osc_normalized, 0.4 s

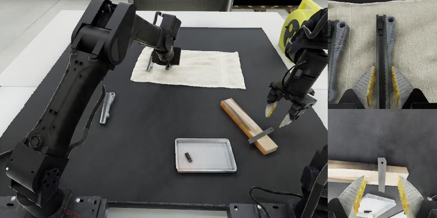R 260 -276 66, -15 21 -96, -83 -55 1, 41. L 603 33 32, 69 -9 -72, -13 -99 0, 21. Camera -185 19 509, 73 3 -69, 4 -100 0

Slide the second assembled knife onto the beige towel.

[0.000, 0.000, 0.000, 0.000, 0.000, 0.000, 0.09, 0.003, -0.010, 0.007, 0.000, 0.000, 0.000, 1.00]
